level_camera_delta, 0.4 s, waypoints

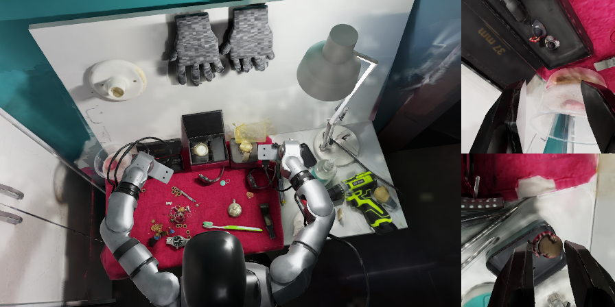R 162 1021 413, 4 94 34, 1 -34 94, 24. L -297 1005 370, -23 92 32, -45 19 -87, 44. Camera 1089, -2 93 38, 100 2 0

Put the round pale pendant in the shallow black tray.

R539524505506502484489 L500500500500500500501
